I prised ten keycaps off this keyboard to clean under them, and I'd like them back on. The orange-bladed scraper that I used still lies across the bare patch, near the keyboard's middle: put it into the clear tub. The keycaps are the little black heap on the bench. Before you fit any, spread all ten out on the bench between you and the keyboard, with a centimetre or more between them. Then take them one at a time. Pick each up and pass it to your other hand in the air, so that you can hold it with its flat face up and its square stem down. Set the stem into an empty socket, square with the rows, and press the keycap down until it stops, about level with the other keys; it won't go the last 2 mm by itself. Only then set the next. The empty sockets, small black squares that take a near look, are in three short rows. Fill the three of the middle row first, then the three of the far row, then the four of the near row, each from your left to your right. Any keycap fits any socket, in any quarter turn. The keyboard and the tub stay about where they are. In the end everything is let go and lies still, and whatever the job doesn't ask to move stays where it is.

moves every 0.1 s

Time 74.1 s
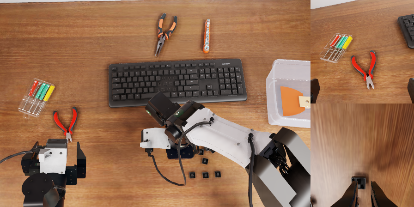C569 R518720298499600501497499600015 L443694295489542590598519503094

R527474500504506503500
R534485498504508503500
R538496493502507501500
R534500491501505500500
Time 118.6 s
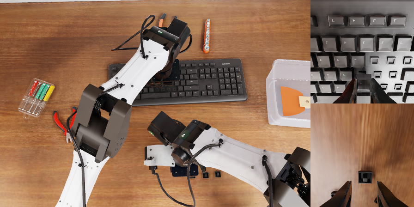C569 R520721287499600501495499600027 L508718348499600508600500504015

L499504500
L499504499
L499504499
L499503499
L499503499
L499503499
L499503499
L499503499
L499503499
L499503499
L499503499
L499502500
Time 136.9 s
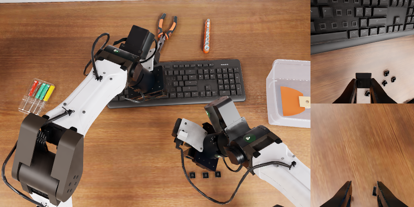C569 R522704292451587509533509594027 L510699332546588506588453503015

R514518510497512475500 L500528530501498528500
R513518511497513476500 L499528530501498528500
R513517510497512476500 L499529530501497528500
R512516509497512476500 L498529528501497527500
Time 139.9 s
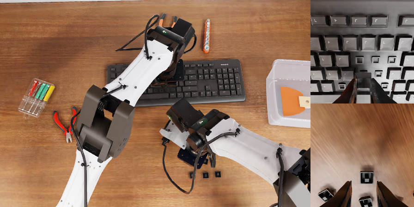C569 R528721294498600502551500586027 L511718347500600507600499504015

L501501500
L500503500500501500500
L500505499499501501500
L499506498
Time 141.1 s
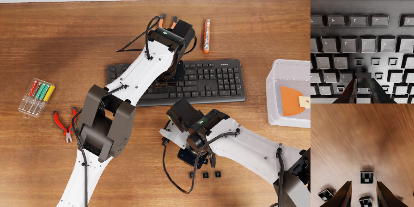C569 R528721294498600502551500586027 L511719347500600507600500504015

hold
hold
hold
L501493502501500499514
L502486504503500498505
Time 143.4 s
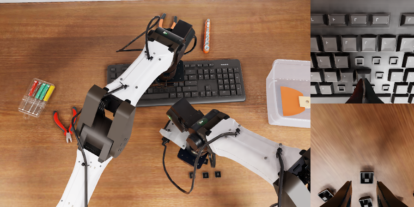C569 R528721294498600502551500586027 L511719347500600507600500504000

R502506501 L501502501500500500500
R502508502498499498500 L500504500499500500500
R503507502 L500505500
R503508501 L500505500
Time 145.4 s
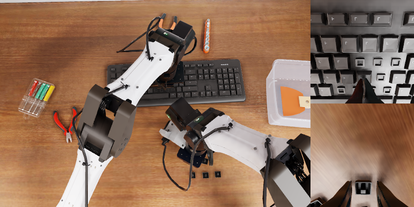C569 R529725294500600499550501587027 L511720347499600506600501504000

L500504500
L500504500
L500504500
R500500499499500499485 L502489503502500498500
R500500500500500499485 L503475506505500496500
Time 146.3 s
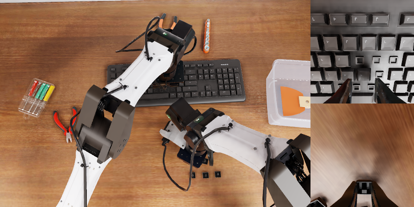C569 R529725294500600499550501587016 L511717347501600509600498504026

R500500500500500499507 L501439490510499476500
R495492507503500502500 L498446481507500472500
R489484514506500505500 L495453478504500470500
R488474514506500506500 L494458475503500470500
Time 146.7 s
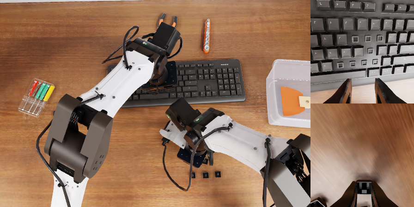C569 R529725294500600499550501587016 L511710343520597516598479504026

R487465512506499508500 L497458474503501469500
R485463510507497515500 L500457473503501468500
R485467509508494522500 L500456473503501468500
R485471504507493525500 L499456472503501468500
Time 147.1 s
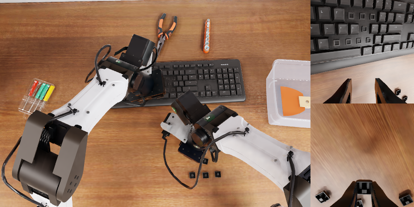C569 R526715298487599508549499587016 L508706334547586517587451505026

R486476497505491526500 L499456472503501467500
R485477493504489526500 L499457471502501467500
R484476493504488527500 L499457470502501467500
R483474492504488528500 L499458470502501468500
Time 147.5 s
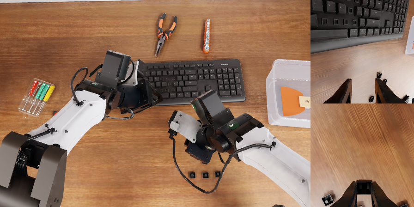C569 R524710298464592512542505591016 L506701326569570520570429504026

R483473492504488529500 L498458470501501468500
R483473491504488529500 L498459470501502468500
R483472491505487529500 L497461470501502468500
R482471490505487529500 L497462470500503468500
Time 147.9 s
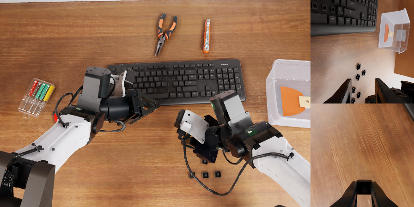C569 R521703298440579514533509594016 L505696320585546523547412502026

R483470490505487529500 L496464469498503469500
R483469489505487529500 L494464464497505470500
R484469489505487529500 L492465459495507472500
R486470488505488527500 L490465453494512477500
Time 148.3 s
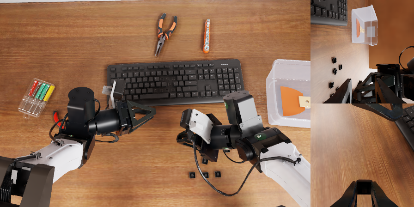C569 R517697298421560513523509597016 L503690312595520524521402499026

R488472487504488525500 L489466449493515482500
R489474487503489522500 L489465451496516485500
R490473488503489524500 L495466456500516487500
R490472488503489526500 L501472460500515488500
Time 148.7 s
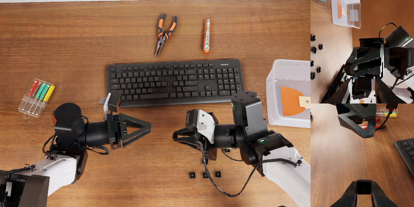C569 R514689298409540511513503599016 L501682301599505513506400496026

R491474487501489527500 L509480470497512492500
R491479484497488525500 L514492480490509497500
R495488483491490517500 L512494486493506499500
R495492483488491512500 L506492492499503499500
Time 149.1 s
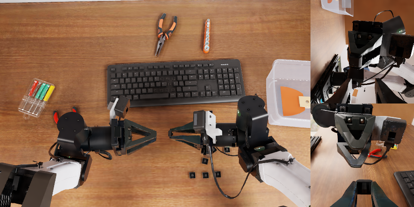C569 R511683297401516506505496600016 L504680296600502504502400502026

R493491487491492510500 L501491495
R492493489491493508500 L500491496
R492496489490494506500 L500491496503501499500
R492497489491494505500 L500491496503501499500
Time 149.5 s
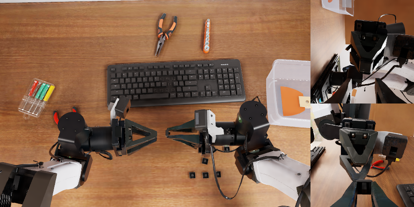C569 R509679297400506503502496600016 L504680296600502504502400504026

R492497490492495505500 L500491496503501499500
R492497491493495505500 L500491496503501499500
R494499492493495503500 L500494497
R496501493492496501500 L500498498
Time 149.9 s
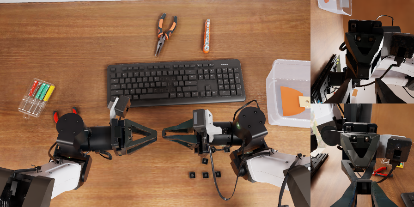C569 R507678296400501500500498600016 L504678295600501504501400501026

R498501493494497500500
R499500494497497500500
R499500494498497500500
R499500494498497500500
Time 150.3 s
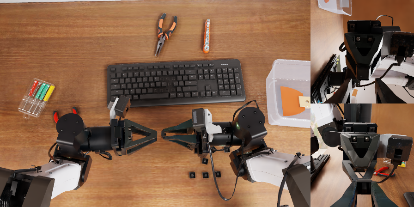C569 R507678296400501499499501600016 L504678295600501504501400502026

R499500495
R499500496
R500500498
hold
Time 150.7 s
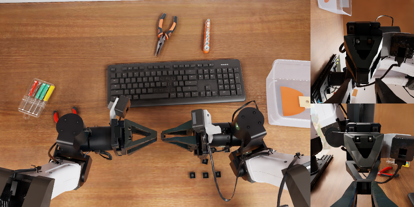C569 R507678294400501497497502600016 L504678295600501504501400501026

hold
hold
hold
L503499499
L506499499
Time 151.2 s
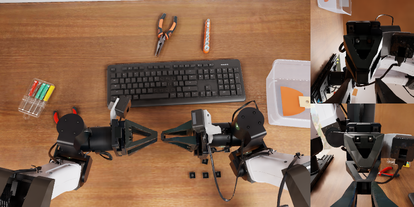C569 R507678294400501497497502600016 L505678295600501503501400501026

L506499500
L506500503
L506500505
L504500506
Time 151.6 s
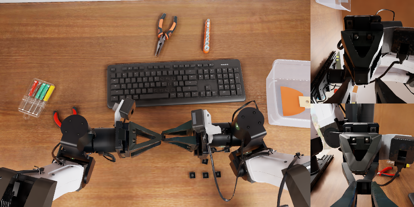C569 R507678294400501497497502600016 L507678293600501501501400501026

L502500507
L501500507
L501500507
L501500506500498500495
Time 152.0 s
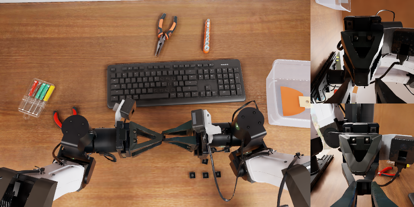C569 R507678294400501497497502600016 L507678293600501502501400501025

L501500506500498500495
L500500506500498500494
L500500505500499500494
L500500504500499500494
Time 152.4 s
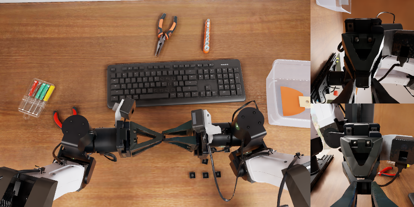C569 R507678294400501497497502600016 L507678294600501503501400501017

L500499504500499500494
L500499503500499500494
L500499503500499500494
L500499503500499500495
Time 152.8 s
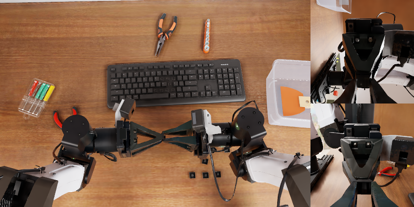C569 R507678294400501497497502600016 L507678294600501503501400502015

L500499503500499500507
L500498503
L500498503
L500498503
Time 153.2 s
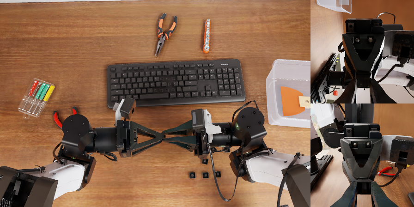C569 R507678295400501497497502600016 L507678294600501503501400502015

L500499502
L500499502
L500499502
L500499502
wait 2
R500500499501500500514
R500500499501500500511
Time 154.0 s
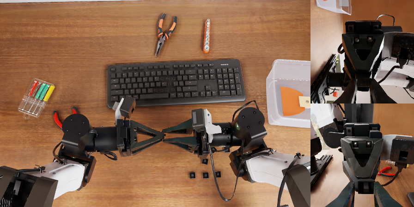C569 R507678295400501498498502600024 L507678295600501504501400502015

R500500498501499500505
L500502496
L500502496
L500502496
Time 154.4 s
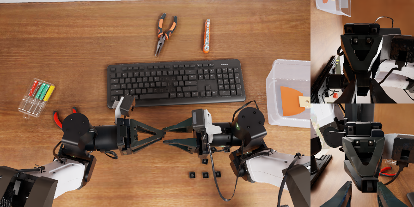C569 R507678295400501498498501600027 L507678296600501505501400501015

R508502498500500498500 L495504500500502503500
R516504497500500496500 L490507503500501507500
R517506494505499490500 L493506513505501513500
R514506493510498485500 L497503522514501516500
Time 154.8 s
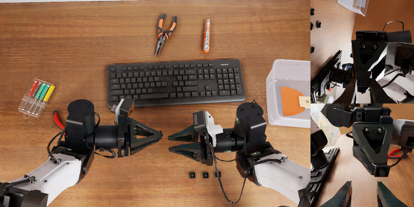C569 R511685290401513495498524597027 L506684297599515503514403522015

R509501499523498483500 L503500527523503518500
R507498509532498482500 L504502530524504520500
R508506512530499479500 L505509531520504522500
R508512512526499477500 L507515530517504523500
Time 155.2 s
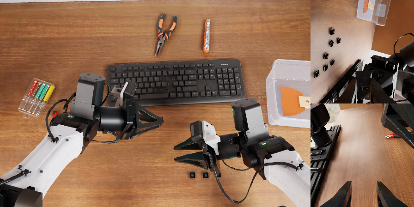C569 R514688286406535493499515599027 L507686307593537504537408512015

R508514511522499475500 L508517529513504523500
R509516509518499474500 L507518528510503523500
R510516509516500474500 L506519529508503524500
R510516509514501473500 L506519528506502524500
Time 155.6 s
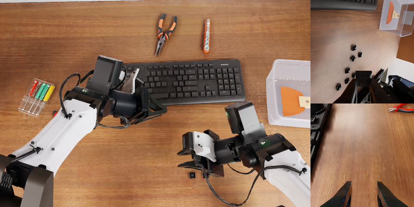C569 R517694283417556494497507600027 L509690315582557505557418506015

R511516509512502473500 L506520529505502524500
R512516510511502472500 L505520528504501524500
R513516510510503472500 L504521528503501525500
R512515510510504472500 L504521528502501525500
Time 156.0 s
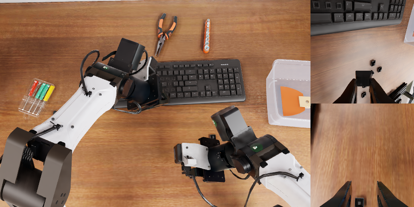C569 R520702280439579495494501600027 L512697325561579506579439505015

R513516510509505472500 L504520528502501525500
R513516510508506472500 L504520528502501525500
R513516510508506472500 L504521528502501525500
R513515510508507472500 L503521529502501525500
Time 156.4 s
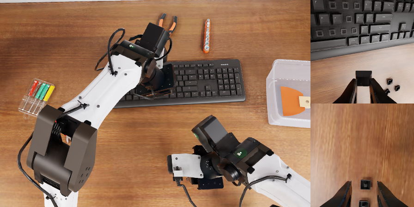C569 R524709277464593498492500600027 L514702334538592506592462504015

R512514511509507473500 L503522528502500525500
R510514512509507473500 L502521528502500525500
R508517514507506478500 L502521524501500524500
R505519515504506484500 L501519520501499521500
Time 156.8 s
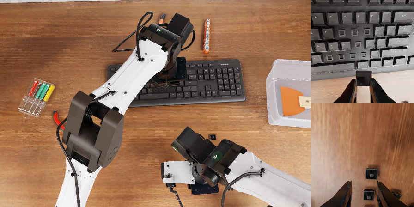C569 R528715275488599500492499600027 L515707342516599506599484502015

R503518514503505489500 L500517516501499517500
R498511513503504494500 L500512510501499511500
R495503512504503498500 L500514506501499507500
R494499512504502499500 L500516501500499504500
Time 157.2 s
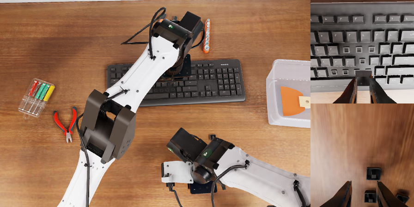C569 R530721276498600498495502600027 L516710347502600509600498502015

R494498512504502500500 L500518498498499503500
R494498512504502500500 L501520497497500502500
R493497512504502500500 L502522496496500501500
R495498509504501500500 L502523495496500501500
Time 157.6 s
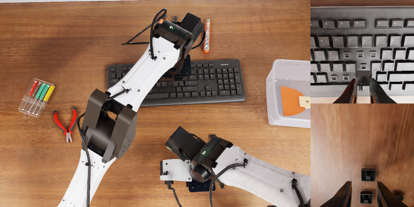C569 R529721278498600500496500600027 L516712349501599510600499503015

R497499506 L501523495496500501500
R499499503 L500522493496500502500
L499522491495500502500
L498521490494500502500
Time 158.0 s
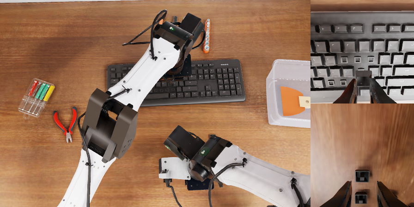C569 R529720279498600502496498600027 L516713350502599512600498503015

L499520490494500502500
L499519490494500502500
L499519490495500502500
L499515491495500502500
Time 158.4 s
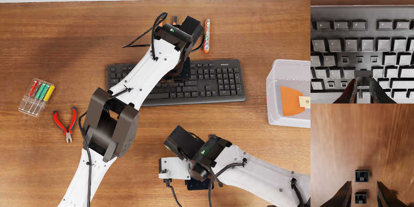C569 R529720279498600502496497600027 L515716348500600509600500503015

L501509494497500501500
L502503497
L502499498
L501498499
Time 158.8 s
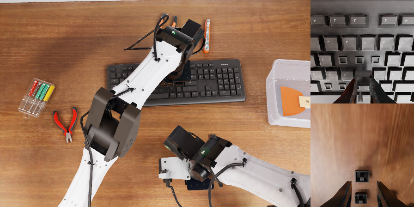C569 R529720279498600502496497600027 L516718347499600507600501503014

L501498499
L501498500
L501498500
L501498500
L501498500
L500498500
L500498500
L500498500
L500498499
L501498499
L500498498
L500498498
L499500498
L499500499499500500500
L499501499
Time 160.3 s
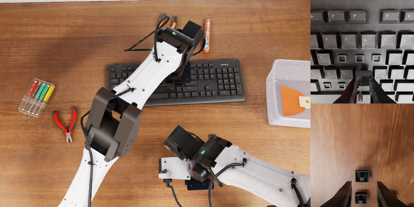C569 R529720279498600502496497600027 L516719346498600506600501503014

L500502500
hold
L499502500
L499502500
L499502500
L499502500
L499502500
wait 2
L500498501
L500494501501500499500
L501491502
L502488503502500498500
L502488503
L502488503
L502488503
L502488503
L502488503
L502488503
L502488503
L502489503
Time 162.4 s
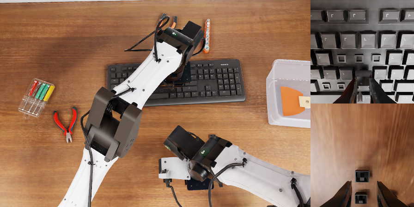C569 R529720279498600502496498600027 L516719346499600506600501503014

L502489503
L501490503
L500492503
L500496503
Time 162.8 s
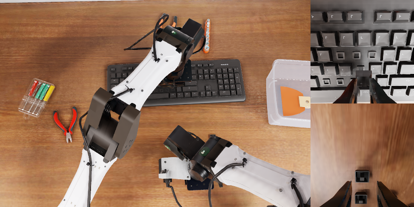C569 R529720279498600502496498600027 L517716347501600508600499503014

L500499503
L499501502
L499502500
L499503499
L499503499
L499503499
L499503499
L499502499
L498503499
L499502500
L497505499
L496507498499500502500
L495508497498500502500
L495508497
L495508497
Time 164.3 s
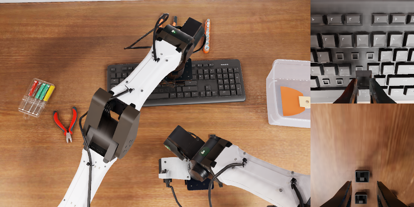C569 R529720279498600502496498600027 L517716347501600508600498503014

L496508497
L497507498
L497506498
L497506498
L497506498
L497506498
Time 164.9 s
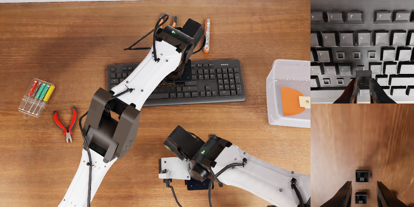C569 R529720279498600502496498600027 L516716347501600507600499503014

L498504499
L499503500
hold
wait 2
L499502503501500501500
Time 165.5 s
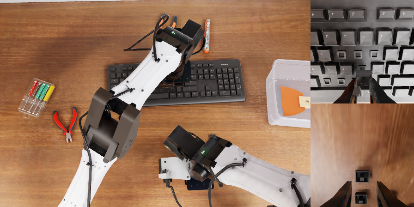C569 R529720279498600502496498600027 L516717346500600507600500503014

L499503504502500502500
L499505503
L498507502500500501500
L498509499
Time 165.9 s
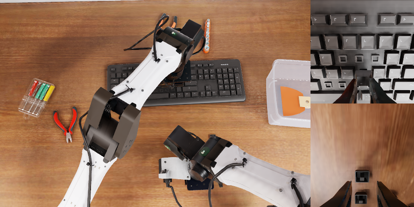C569 R529720279498600502496498600027 L516718347499600509600501503014

L499509499498500501500
L499509498
L499508499
L499508499
L499508499
L499508499
L499508499
L499507499
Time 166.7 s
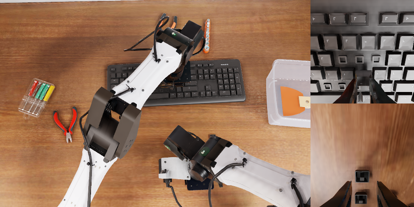C569 R529720279498600502496498600027 L516719347499600508600501503014

L500505499
hold
hold
hold
L502493503501500499514
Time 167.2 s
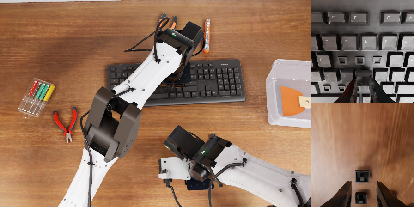C569 R529720279498600502496498600027 L516720347498600507600502503017

L503486505503500498506
L504479506505500497500
L504472507506500496500
L504467507507500496500
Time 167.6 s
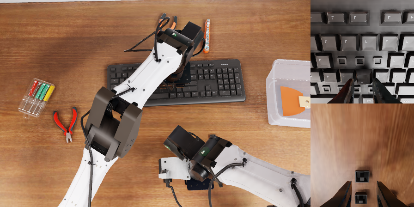C569 R529720279498600502496498600027 L516720347498600507600502503021

L505462508508500495500
L505458508509500495500
L505455508509500494500
L505456508509500495500
L505460507508500495500
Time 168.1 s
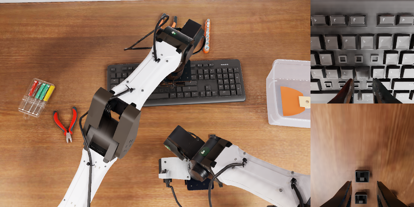C569 R529720279498600502496498600027 L516717347499600509600501503021

L504467506507500496495
L503471506506500496495
L503477504505500497494
L502483503504500498494
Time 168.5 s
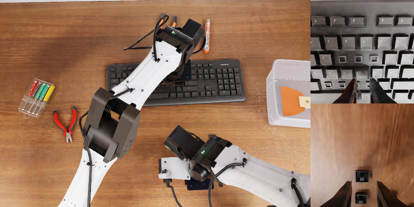C569 R529720279498600502496498600027 L516717347499600509600500503014

L501489502502500499494
L500496501501500500495
L500500500500500500495
L500505500499500501495
